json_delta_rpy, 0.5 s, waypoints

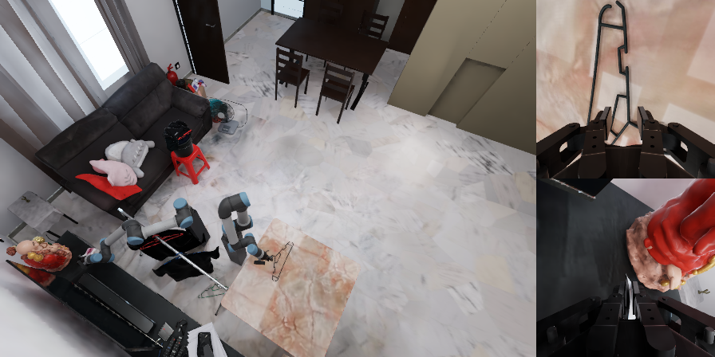R 787 -863 689, 33 -77 -54, -23 -63 75, 7. L 59 668 818, -17 46 -87, 22 -84 -49, 30. Camera 608 923 3115, -47 -23 -85, -44 90 0

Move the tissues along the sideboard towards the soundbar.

{"right": {"position": {"x": 0.2, "y": -0.2, "z": 51.5}, "rotation": {"roll": -0.1, "pitch": -0.2, "yaw": 0.0}, "grip": 0.00}, "left": {"position": {"x": 0.0, "y": 0.0, "z": -0.1}, "rotation": {"roll": 0.1, "pitch": -0.1, "yaw": 0.0}}}
